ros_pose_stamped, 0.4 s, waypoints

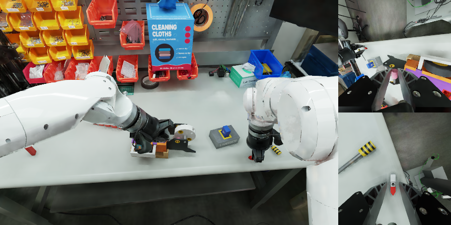R 427 -354 19, -9 -22 -97, -92 38 0, 28. L 465 -15 141, 14 -52 -84, 17 85 -50, 13. Camera 96 17 658, 68 -8 -73, -12 -99 0
right_pose: {position: {x: 0.4270, y: -0.3537, z: 0.0195}, orientation: {x: 0.551, y: -0.825, z: 0.067, w: 0.101}}
right_gripper: {position: 0.0276}
left_pose: {position: {x: 0.4650, y: -0.0148, z: 0.1408}, orientation: {x: 0.063, y: 0.957, z: -0.266, w: 0.093}}
left_gripper: {position: 0.0132}

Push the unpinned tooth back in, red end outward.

right_pose: {position: {x: 0.4314, y: -0.3410, z: 0.0128}, orientation: {x: 0.534, y: -0.796, z: 0.159, w: 0.237}}
right_gripper: {position: 0.0277}
left_pose: {position: {x: 0.4651, y: -0.0147, z: 0.1406}, orientation: {x: 0.064, y: 0.957, z: -0.266, w: 0.093}}
left_gripper: {position: 0.0000}
